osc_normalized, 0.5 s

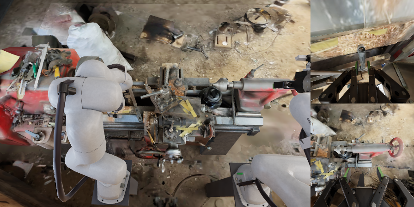R 353 -436 404, 51 -1 -86, 1 -100 2, 88. L 481 413 26, 55 20 -81, 0 97 24, 32. Camera -117 126 1129, 45 3 -89, 3 -100 -2

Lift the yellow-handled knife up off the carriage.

[-0.052, 0.233, -0.043, -0.029, 0.187, 0.277, -0.77, -0.254, -0.221, 0.197, -0.193, 0.051, 0.088, 0.29]
